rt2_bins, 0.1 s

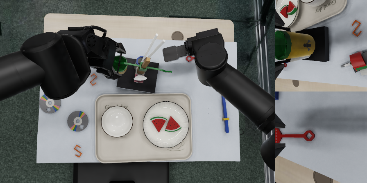R 492 -295 64, 6 -35 -94, 98 19 0, 28. L 425 19 187, -8 -49 -87, 98 -18 1, 67. Camera 298 16 867, 6 -8 -100, 1 -100 8

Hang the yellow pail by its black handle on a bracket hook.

0 128 128 128 128 128 128 187 128 128 126 128 128 128 192
